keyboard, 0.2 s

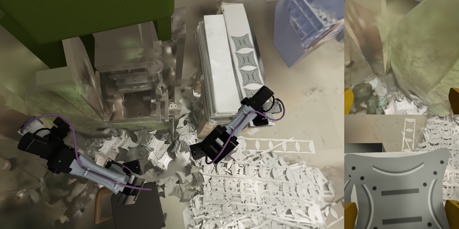R 461 910 305, 64 77 6, 8 1 -100, 83. L -507 732 178, -63 50 59, 69 1 73, 93. Camera 1748, 0 95 31, 100 0 0

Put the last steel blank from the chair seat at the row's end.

R> d3 f17 s4 k2 e1 j2 x11
